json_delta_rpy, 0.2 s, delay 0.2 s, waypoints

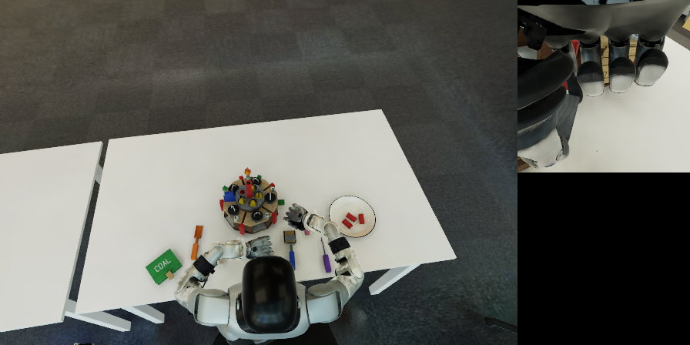R 339 -119 53, 12 -14 -98, -62 -78 3, 38, tips -14 -72 137, -15 -123 135, 2 -82 86, 16 -84 82, 28 -86 76. L 232 12 64, 19 -1 -98, 1 -100 1, 50, tips 13 66 138, 10 130 135, 17 82 84, 30 83 78, 44 87 71. Camera -136 10 1121, 56 0 -83, -2 -100 -2

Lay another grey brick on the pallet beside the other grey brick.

{"right": {"position": {"x": -7.1, "y": 6.1, "z": 6.9}, "rotation": {"roll": 1.8, "pitch": -1.1, "yaw": 10.1}, "grip": 0.00, "thumb": {"thumb_x": 0.0, "thumb_y": 0.1, "thumb_z": 0.0}, "index": {"index_x": 0.0, "index_y": 0.1, "index_z": 0.0}, "middle": {"middle_x": 0.0, "middle_y": 0.0, "middle_z": 0.1}, "ring": {"ring_x": 0.0, "ring_y": 0.0, "ring_z": -0.1}}, "left": {"position": {"x": -0.6, "y": -0.1, "z": 0.0}, "rotation": {"roll": 0.1, "pitch": -0.3, "yaw": -0.1}, "grip": 0.70, "thumb": {"thumb_x": 0.1, "thumb_y": 0.4, "thumb_z": -0.1}, "index": {"index_x": 0.1, "index_y": -0.4, "index_z": 0.0}, "ring": {"ring_x": 0.0, "ring_y": 0.0, "ring_z": -0.1}}}
